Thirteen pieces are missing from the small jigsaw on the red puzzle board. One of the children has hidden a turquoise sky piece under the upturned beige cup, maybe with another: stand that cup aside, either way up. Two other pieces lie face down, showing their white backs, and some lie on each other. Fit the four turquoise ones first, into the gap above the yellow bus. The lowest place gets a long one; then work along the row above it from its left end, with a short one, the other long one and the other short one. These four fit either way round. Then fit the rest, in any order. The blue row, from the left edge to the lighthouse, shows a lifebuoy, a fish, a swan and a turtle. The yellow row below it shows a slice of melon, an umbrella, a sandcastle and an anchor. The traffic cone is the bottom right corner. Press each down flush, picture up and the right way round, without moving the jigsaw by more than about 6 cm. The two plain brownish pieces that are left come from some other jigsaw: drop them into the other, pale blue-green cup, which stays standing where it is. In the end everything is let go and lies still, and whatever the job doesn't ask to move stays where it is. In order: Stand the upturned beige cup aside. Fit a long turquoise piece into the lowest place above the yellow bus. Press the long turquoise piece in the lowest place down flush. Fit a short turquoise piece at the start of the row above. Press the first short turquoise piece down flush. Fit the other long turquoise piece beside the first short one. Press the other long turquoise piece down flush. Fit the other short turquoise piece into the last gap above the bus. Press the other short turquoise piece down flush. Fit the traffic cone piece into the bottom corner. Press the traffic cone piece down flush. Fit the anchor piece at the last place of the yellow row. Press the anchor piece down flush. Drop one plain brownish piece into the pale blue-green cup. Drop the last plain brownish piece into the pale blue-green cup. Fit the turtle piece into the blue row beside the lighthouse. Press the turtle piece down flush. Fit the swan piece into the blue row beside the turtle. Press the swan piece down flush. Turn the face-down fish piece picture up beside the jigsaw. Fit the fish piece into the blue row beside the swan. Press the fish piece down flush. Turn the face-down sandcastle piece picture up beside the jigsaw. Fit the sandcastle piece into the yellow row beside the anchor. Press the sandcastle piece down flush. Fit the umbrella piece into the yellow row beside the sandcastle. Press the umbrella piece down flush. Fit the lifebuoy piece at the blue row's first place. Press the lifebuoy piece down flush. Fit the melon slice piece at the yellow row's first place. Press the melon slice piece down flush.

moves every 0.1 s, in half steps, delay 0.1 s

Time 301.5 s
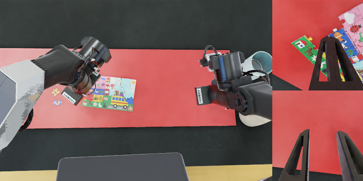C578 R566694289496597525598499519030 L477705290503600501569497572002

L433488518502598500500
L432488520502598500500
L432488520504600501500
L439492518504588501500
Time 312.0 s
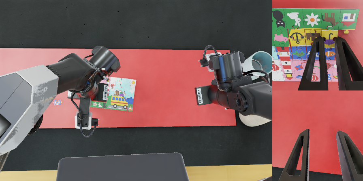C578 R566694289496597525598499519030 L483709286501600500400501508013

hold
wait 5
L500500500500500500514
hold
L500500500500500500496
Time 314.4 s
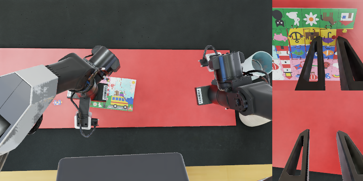C578 R566694289496597525598499519030 L482709286500600500400500508013

L502506498
L501512494498500502500
L498516491
L498516491495500503500
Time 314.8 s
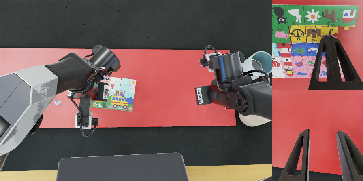C578 R566694289496597525598499519030 L483709286501600501400501508002

L500512492
L499508494
L501506496
L500504498
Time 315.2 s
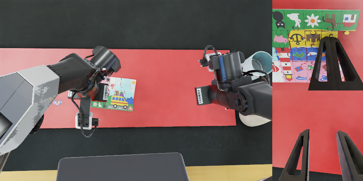C578 R566694289496597525598499519030 L483710286500600500400500507002

hold
L500504498
L501504496
L501504496
L500504498
hold
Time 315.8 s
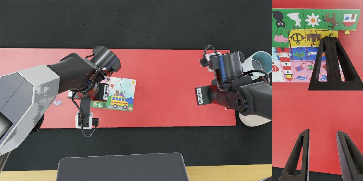C578 R566694289496597525598499519030 L483710286500600500400500507002

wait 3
L502494502502500498500
L503486505505500497500
L504464511508500493500
L506444518512498490500
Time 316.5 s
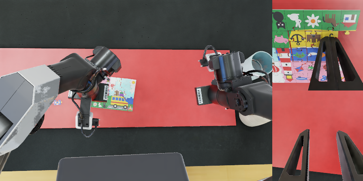C578 R566694289496597525598499519030 L483709286500600500400500508002

L501450516510486492500
L492470509507476495500
L466486495502440498500
L446492486498408500500
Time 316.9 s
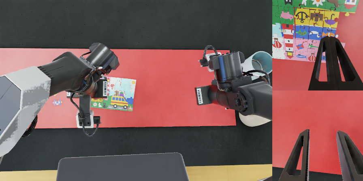C578 R566694289496597525598499519030 L482704287503600504400503491002

L432488485498394502500
L431484489500388500500
L431486487500386498500
L431486487500386498500
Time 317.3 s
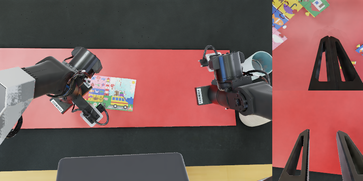C578 R566694289496597525598499519030 L470705283499600501436500423002

L435488486500396498500
L441490489501404496500
L460502494501440496500
L478514499502474498500
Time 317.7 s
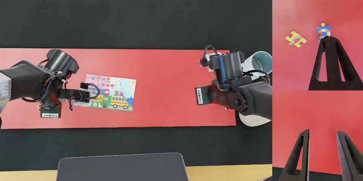C578 R566694289496597525598499519030 L459705280499600499502499400002

L494516501502490498500
L498512502
L498504502
hold
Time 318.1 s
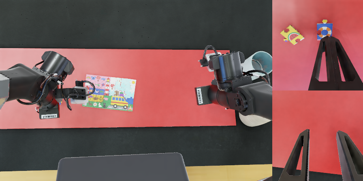C578 R566694289496597525598499519030 L457708280500600500510500400002

L498496502
L499496504
L499496504
L499496504
L500496502
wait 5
L499504504500500500519
